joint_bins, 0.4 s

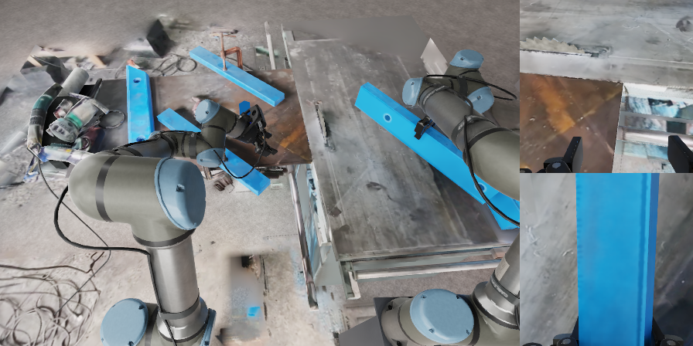R joints -95 -115 -86 -71 90 -39, 623 -565 148, -1 0 -100, 56 -83 0, 50. L joints -97 -115 -105 -32 51 64, 596 -4 141, 15 -68 -72, -98 -21 -1, 75. Camera -103 47 995, 56 0 -83, -3 -100 -1

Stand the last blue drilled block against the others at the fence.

121 127 130 128 128 140 28 128 128 128 128 128 128 218
